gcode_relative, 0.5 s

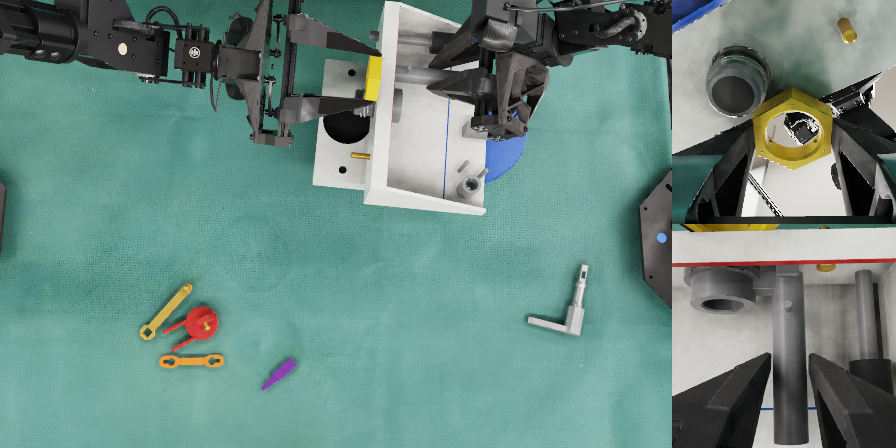R 150 -110 138, 8 68 -73, 99 -12 -1, 17. L 131 -31 175, -8 -100 -1, 89 -8 45, 42. Camera -143 22 801, 20 -4 -98, 2 -100 4

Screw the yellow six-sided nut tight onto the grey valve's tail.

T1 G91 G1 X0.4 Y-0.2 Z-0.1 A0.0 B-0.1 C0.1 S0.0
T2 G91 G1 X1.2 Y19.7 Z0.7 A-1.2 B-20.1 C-0.3 S0.0
